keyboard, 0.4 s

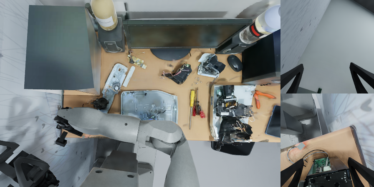R -349 916 -139, -15 91 -39, -94 0 35, 86. L -306 400 -115, -2 -73 69, 90 -31 -31, 90. Camera 957, 0 100 5, 100 0 0

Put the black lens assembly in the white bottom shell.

R> d1 r11 w1 z4 L> x1
